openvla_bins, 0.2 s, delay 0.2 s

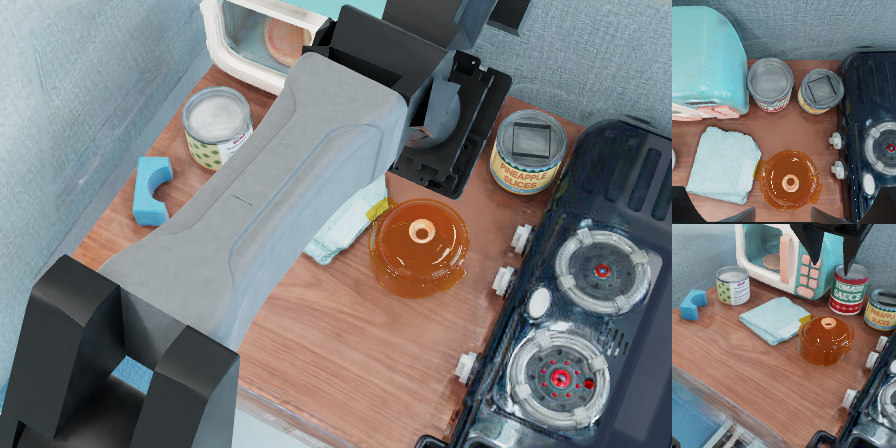R 66 -42 791, 24 1 97, 88 41 -23, 48. Camera 858, 0 -44 -90

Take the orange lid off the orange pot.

130 131 134 122 124 130 157
